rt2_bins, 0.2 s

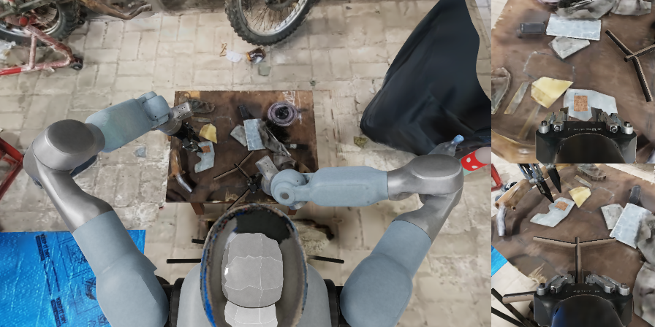R 435 18 35, 42 38 -83, 64 -77 -2, 12. L 560 195 40, 9 -33 -94, -96 -27 0, 41. Camera -37 1 1180, 42 2 -91, 1 -100 -2

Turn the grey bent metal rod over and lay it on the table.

0 130 128 147 163 141 119 255 123 136 147 103 143 153 151
